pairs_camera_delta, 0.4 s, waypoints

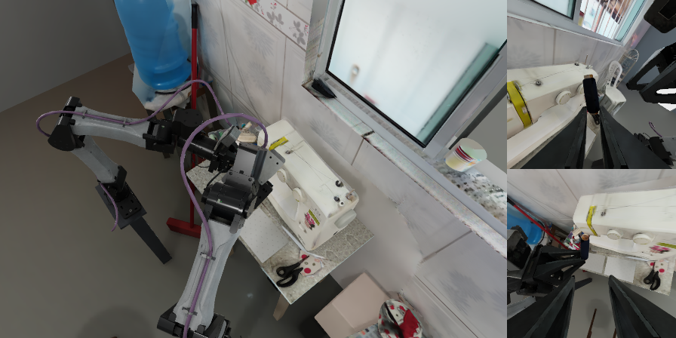R -4 20 814, 13 -17 98, 74 67 2, 44. L -18 -10 884, 92 40 -2, -27 59 -76, 16. Camera 1096, 0 -52 -85

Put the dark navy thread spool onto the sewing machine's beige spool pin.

R: position x=+0 y=-7 z=-4 rotation rx=+1.6 ry=+0.7 rz=+0.2 grip=-1 | L: position x=+6 y=+7 z=-9 rotation rx=+0.5 ry=+3.7 rz=+1.3 grip=-4
